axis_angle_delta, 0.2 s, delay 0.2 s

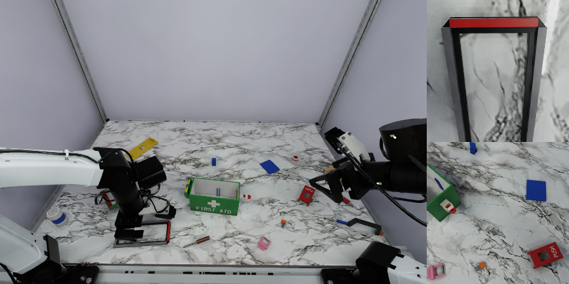R 169 -283 255, 61 43 -66, 58 -82 0, 95. L 134 209 63, 1 -1 -100, -100 -7 0, 95. Camera -175 -1 643, 76 0 -65, 1 -100 1

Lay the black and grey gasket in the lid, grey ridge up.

right position: -0.6 -0.1 -1.9; rotation: -0.29 0.87 0.40 2.6
left gripper: 9.5
